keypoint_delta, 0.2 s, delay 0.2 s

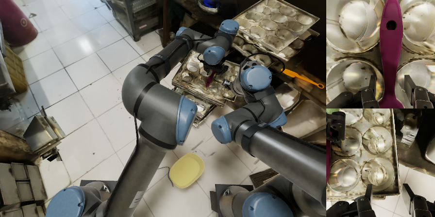R 338 623 405, 24 87 43, 87 0 -49, 44. L 281 719 581, 4 100 1, -89 3 46, 41. Camera 1007, -1 90 44, 100 1 0

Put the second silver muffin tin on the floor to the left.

R500500500496500502504500498 L500501500536498482466500518
